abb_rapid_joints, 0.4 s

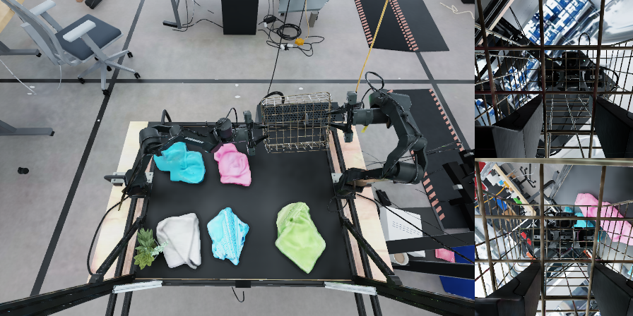R joints -102 74 61 -80 -70 34, 222 -340 262, 18 93 -33, -65 -15 -75, 35. L joints 25 126 71 57 16 -132, 207 -106 192, 15 -99 4, 65 13 75, 35. Camera -247 14 910, 42 0 -91, 0 -100 0
T_ROB_R: MoveAbsJ [-101.7,74.2,60.8,-80.2,-70.2,33.5], vmax, fine, tool0;
T_ROB_R: g_MoveTo 34.7;
T_ROB_L: MoveAbsJ [25.4,125.9,71.4,56.9,16.3,-131.6], vmax, fine, tool0;
T_ROB_L: g_MoveTo 34.6;

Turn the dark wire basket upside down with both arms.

T_ROB_R: MoveAbsJ [-103.5,78.5,54.4,-80.0,-67.4,42.4], vmax, fine, tool0;
T_ROB_R: g_MoveTo 0.0;
T_ROB_L: MoveAbsJ [22.1,120.8,71.6,38.6,11.8,-146.9], vmax, fine, tool0;
T_ROB_L: g_MoveTo 0.0;
